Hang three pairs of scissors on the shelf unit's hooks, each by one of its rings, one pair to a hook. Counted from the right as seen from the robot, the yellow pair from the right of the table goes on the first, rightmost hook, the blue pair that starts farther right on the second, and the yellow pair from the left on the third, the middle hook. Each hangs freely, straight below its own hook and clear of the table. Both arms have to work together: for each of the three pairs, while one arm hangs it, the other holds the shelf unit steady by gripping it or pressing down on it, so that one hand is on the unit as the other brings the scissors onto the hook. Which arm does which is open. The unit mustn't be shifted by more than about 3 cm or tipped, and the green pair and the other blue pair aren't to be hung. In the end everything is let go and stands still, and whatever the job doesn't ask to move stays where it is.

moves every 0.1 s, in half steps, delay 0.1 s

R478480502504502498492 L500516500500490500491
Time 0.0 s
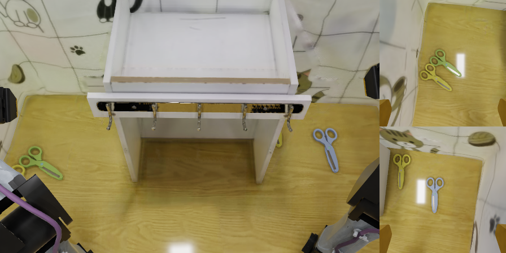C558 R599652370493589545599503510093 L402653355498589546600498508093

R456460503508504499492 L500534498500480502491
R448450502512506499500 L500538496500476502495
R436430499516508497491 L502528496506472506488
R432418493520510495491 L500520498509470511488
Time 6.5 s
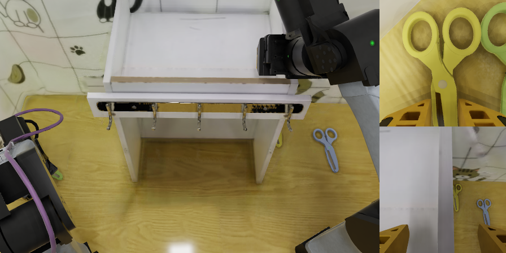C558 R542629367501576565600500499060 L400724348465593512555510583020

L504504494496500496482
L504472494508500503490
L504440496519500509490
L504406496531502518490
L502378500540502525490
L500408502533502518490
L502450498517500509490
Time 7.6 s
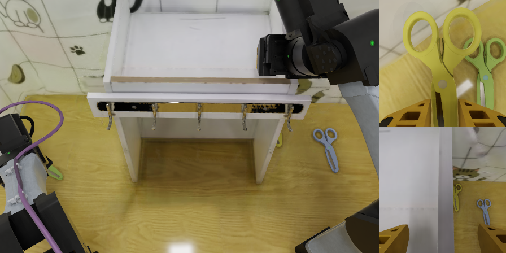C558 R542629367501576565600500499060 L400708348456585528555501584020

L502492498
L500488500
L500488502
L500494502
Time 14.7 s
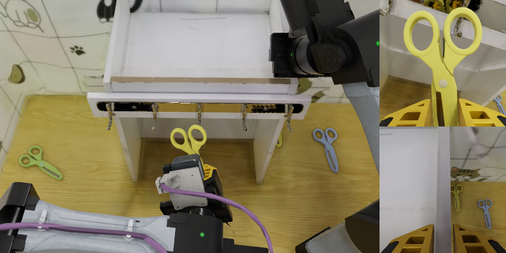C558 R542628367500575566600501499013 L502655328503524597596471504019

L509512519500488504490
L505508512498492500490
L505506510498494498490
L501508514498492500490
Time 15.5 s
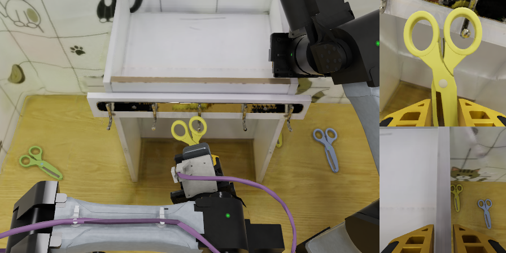C558 R542628367500575566600501499013 L503658334491524597597478515019

L496518494500502504490
L496518496
L496518496
L496514496
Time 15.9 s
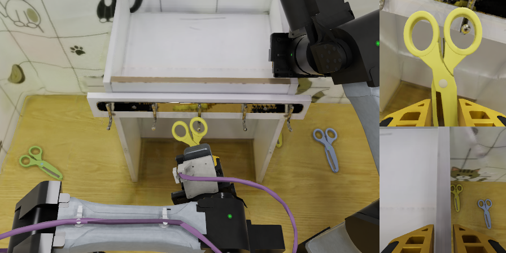C558 R542628367500575566600501499013 L502659334491524597597479515019

L498514496
L498514496
L496514498
L498510498
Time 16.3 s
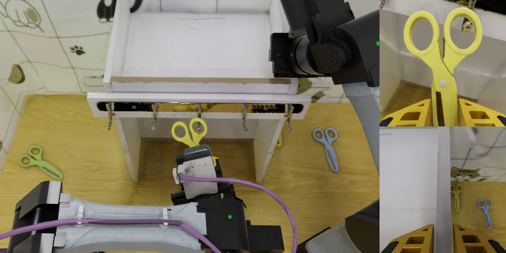C558 R542628367500575566600501499013 L502659334490524597597480515019

L500506498
hold
hold
hold
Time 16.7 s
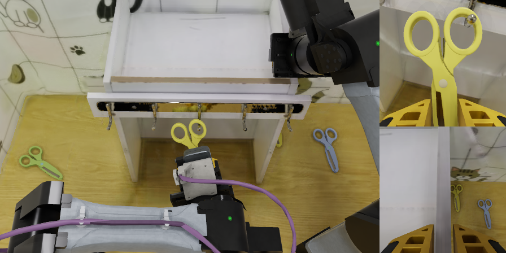C558 R542628367500575566600501499013 L502660334490524597597482514019

hold
hold
hold
hold
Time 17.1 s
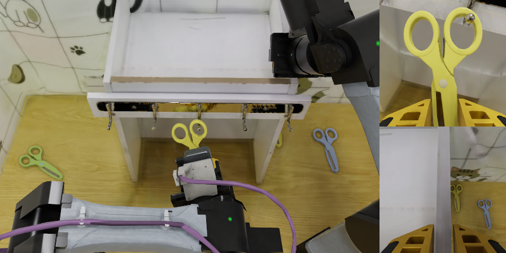C558 R542628367500575566600501499013 L502660334491523597597481514019

L498500500498500498525
L498500500498500498524
L498500498498500498520
hold
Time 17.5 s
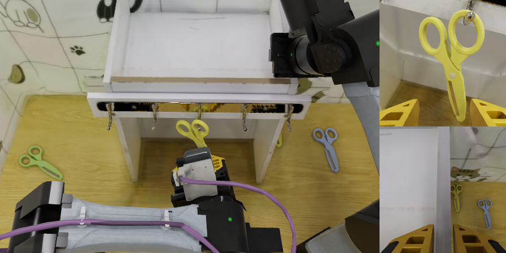C558 R542628367500575566600501499013 L502660334491523597597480514042

hold
hold
L490480493492504501500
L485460485488508503500
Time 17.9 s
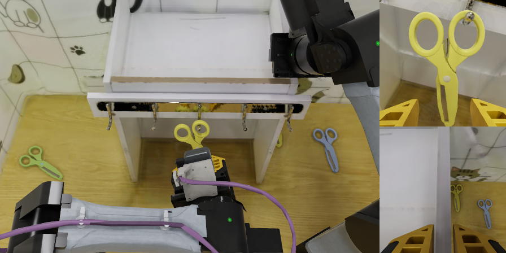C558 R542628367500575566600501499013 L502660333491524597597480514042

R502502502500502498540 L477438482484514505500
R502502502500502498540 L473422482481518507500
R502480502508502499540 L465420491479516512506
R498456502516500501514 L462424499479516518506
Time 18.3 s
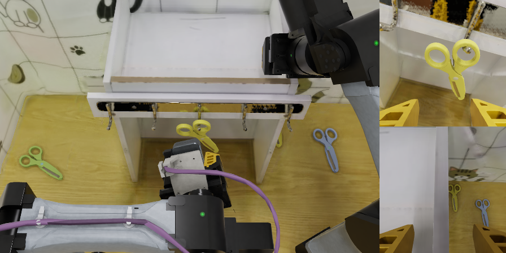C558 R543628367501575566600499499053 L499651331498530595596475510043

R498434502526500504508 L463432509478514522505
R496416502532500504500 L463438517480512525500
R518428503526502504500 L460442523480510523500
R542440507520502503500 L462444525480510521500
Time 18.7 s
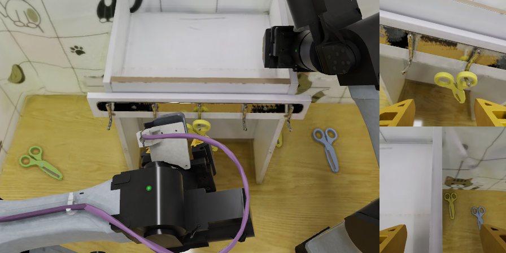C558 R544620367502567574600498499064 L493638333502540592598480507049

R564478509506504500492 L468452526483510519500
R570502507498502502492 L474460524485510517500
R558514502494494506495 L480466521487512515500
R546528501491490507494 L484466523487512511506
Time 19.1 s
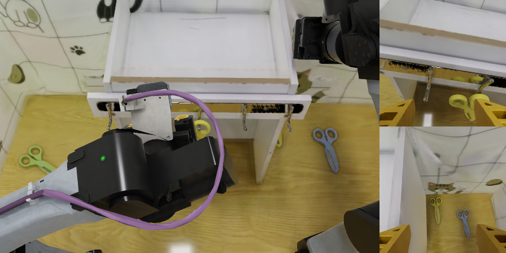C558 R559621369513570571599492489057 L486631338499547588599487507049

R536536505491488509495 L484464525487510507506
R527544508491486509500 L486462527490510505500
R521548514493486510494 L492462529492510503500
R515550517495486510494 L498466532492512503500
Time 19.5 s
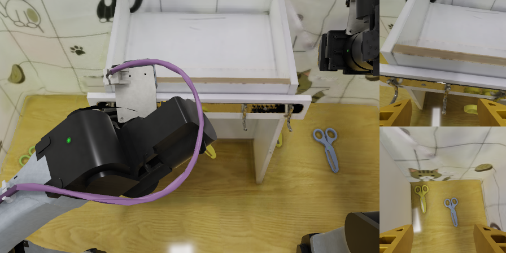C558 R569631369515577562599490489051 L480626341498551586599491508055

R511550519495486510500 L501466536492512503500
R509552521495486510500 L505468542492512501500
R507554521497486510500 L509470547494514502500
R505558520497488510500 L508470549494514502500
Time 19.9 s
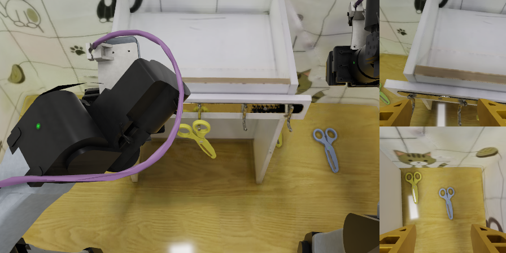C558 R576646370513585551599489492046 L474622346495556583599495509055

R495530518503490508500 L519476538498516498500
R495528520505490508500 L519474542498516498500
R497536520503490508500 L513476545498516498500
R503560518497492510500 L504470556498512498500
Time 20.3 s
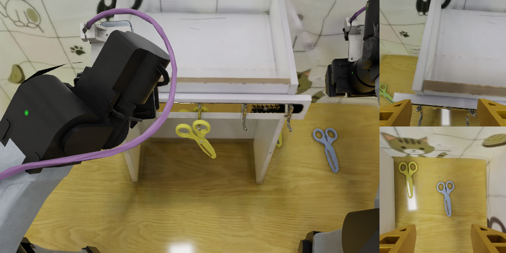C558 R578656371512588545599488496046 L471620350496560580600498507055

R497538518501494510500 L513476545500514496500
R495538520501492508500 L515478547500516496500
R498546524501492508500 L510482551500516496500
R503570520495494508500 L501476562502514496500
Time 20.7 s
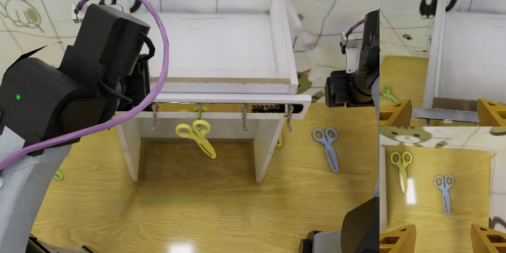C558 R581665371512591540599488498046 L468619354496563578600499506055

R499548520497496510500 L510480553502514496500
R500550524497494510500 L512482553504516496500
R504554524497494508500 L510482553502516496500
R509576519493496510500 L500484558502514496500
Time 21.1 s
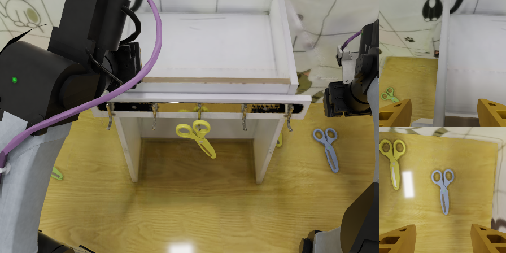C558 R583675371512593534599487500046 L465619359496565576600500504055

R501556518495496510500 L506482551504514496500
R503554520497496508500 L513500539500514496500
R507556521499496508500 L518508531498514496500
R513576517495496508500 L516516531494512496500
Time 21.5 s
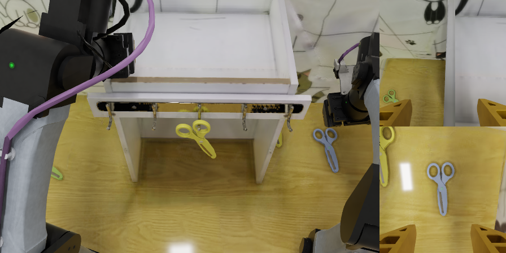C558 R586686371511595529599487503046 L463619363498567574600500502055

R507558515495498510500 L514514531496510496500
R505558516497496508500 L516524529492508495500
R505554518497496508500 L516532527490508497500
R507564515495496508500 L516534527488506497500
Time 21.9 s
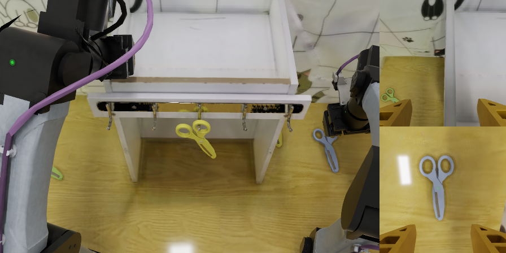C558 R589696371511597523599488504046 L463622363500570571600500500055

R505558512495498508500 L514530525490506497500
R499548512495498510500 L514526525492506495500
R495538514495500510500 L512526525492506495500
R495534512495500510500 L512522523494504496500
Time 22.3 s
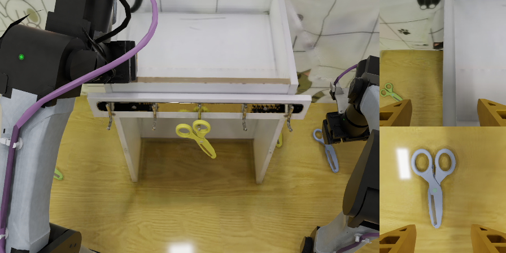C558 R591705371510598517599489506046 L463626363500574567600500500055

R493530508495500510500 L512516523496504496500
R492526505497502510500 L512514523496504496500
R490524505495502510500 L512512523496504496500
R490526503495502510500 L512514521496504496500
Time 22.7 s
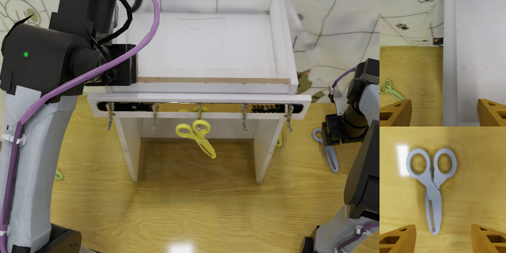C558 R592709372509598515599490507046 L463628363500576565600501500055

R490526503495502510500 L512516523496504496500
R490522503495502510500 L512518523494504496500
R490516503497502510500 L512512523496504494500
R490512503497502510500 L512512523496504496500
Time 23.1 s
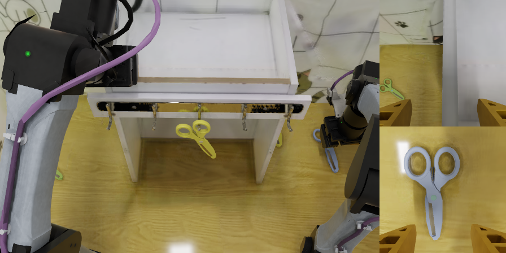C558 R592712372508599512599491508046 L463629363500577564600501500055

R490508503499502508500 L512512523498504496500
R490506503499502508500 L512510523498504496500
R488506503499504508500 L512510523498504496500
R488506503499504508500 L512510521498504496500
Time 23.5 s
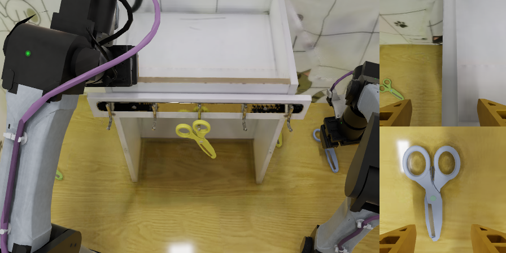C558 R592712372508599512599491508046 L464629363500577564600500500055

R490504503499504508500 L511510521
R490502503501502508500 L509508519
R490498503502502506500 L505504512
R494496504 L504500506
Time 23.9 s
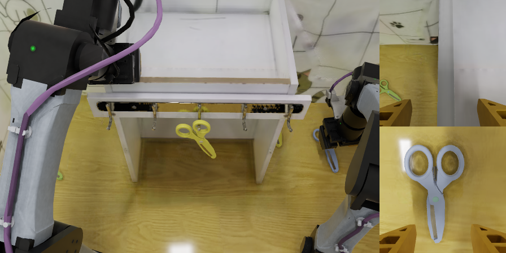C558 R591713372506599511599493508046 L465631366502578563600499499055

R498496502
R498496502
hold
hold
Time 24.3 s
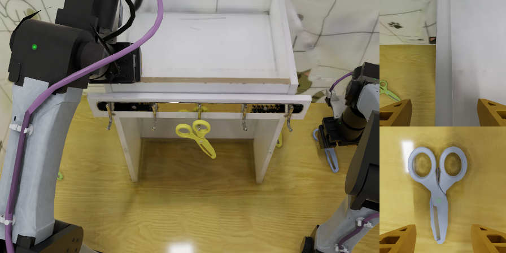C558 R591713372505599512600494507046 L465631366502578563600499498055

R502496502
R502496502
R502496504
R502496504
R502496504
R502498502
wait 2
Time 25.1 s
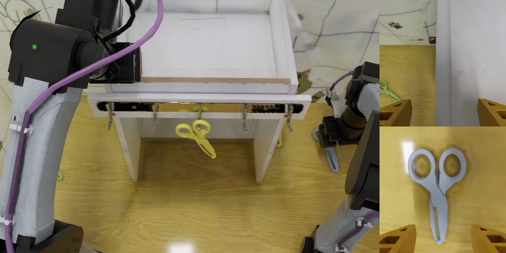C558 R591713372505599512600494507046 L465631366502578563600499498055

hold
R498520504492500503500
R494540506485500507500
R494552504481502509500
R492556495479502509500
R494542496485502507500
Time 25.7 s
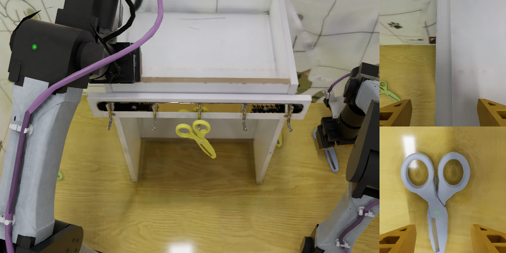C558 R591720373502600504600497507046 L465631366502578563600499498055

R494530498490502505500
R494520496492500503500
R494514498494500504500
R494510496496500504487
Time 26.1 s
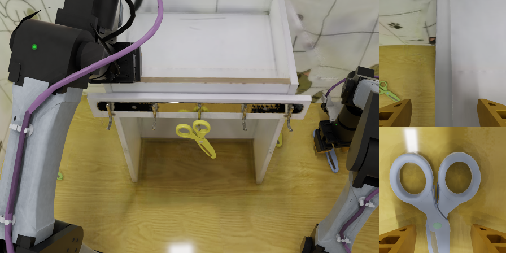C558 R591723373501600501600499507046 L465631366502577563600499498055

R494508496496500504487
R492508493496500502493
R494508494
R494508494
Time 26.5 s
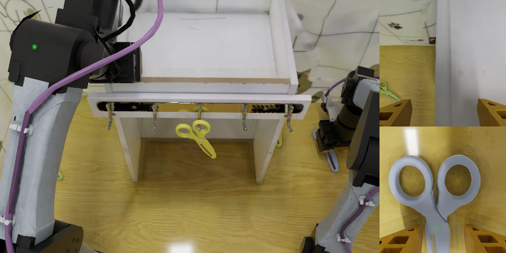C558 R591723374501600501600499507034 L465631366502577563600499498055

R494508494
R494506494496500502465
R494502496498500502465
R496502496498502502482
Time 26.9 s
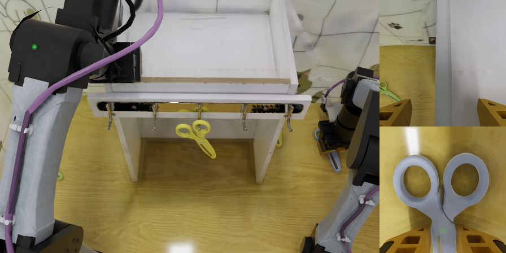C558 R591724374500600500600500507019 L465631366502577563600499498055

R496502496498500502482
R496502496498500502482
R496470496508500497490
R498438498519500493490
R498404498531500490490
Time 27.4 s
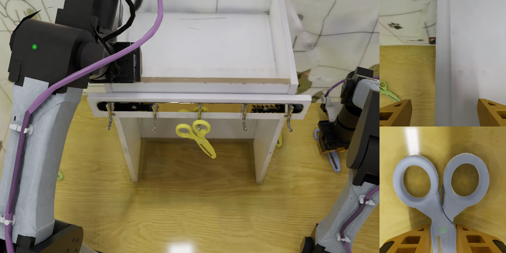C558 R590723374501600501600499506019 L465631366502577563600499498055

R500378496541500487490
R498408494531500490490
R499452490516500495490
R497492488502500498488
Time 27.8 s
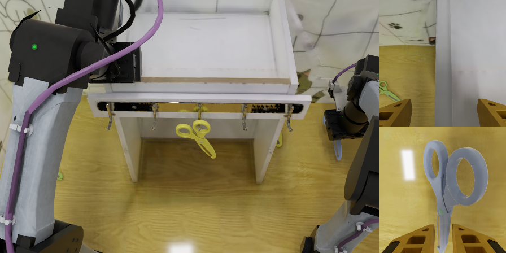C558 R591706375507598520600492506000 L465631366502577563600499498055

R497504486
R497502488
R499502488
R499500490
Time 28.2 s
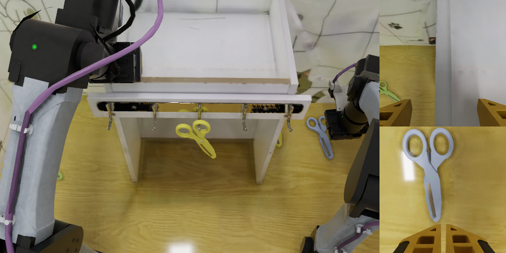C558 R590707374506598519600493506000 L465631366502577563600499498055

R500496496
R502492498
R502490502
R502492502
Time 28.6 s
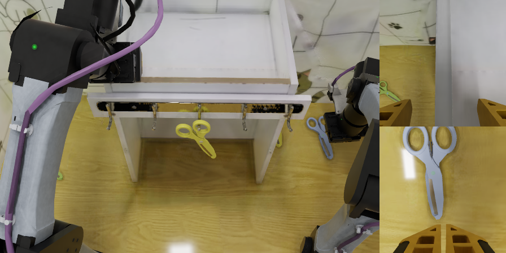C558 R590707373506598518600493506000 L465631366502577563600499498055

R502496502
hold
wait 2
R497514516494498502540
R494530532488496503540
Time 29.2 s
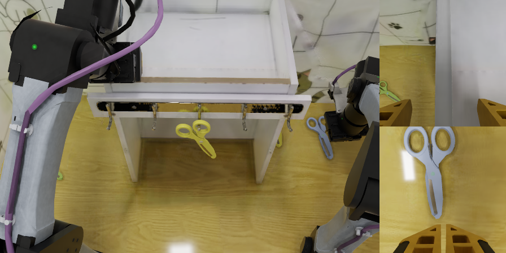C558 R590707373506598519600493506014 L465631366502577563600499498055

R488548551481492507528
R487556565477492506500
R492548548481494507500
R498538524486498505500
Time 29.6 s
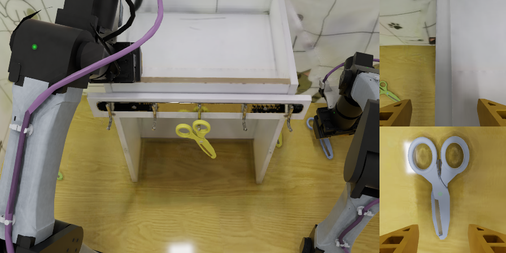C558 R588715381503600510599496512041 L465631366502577563600499498055

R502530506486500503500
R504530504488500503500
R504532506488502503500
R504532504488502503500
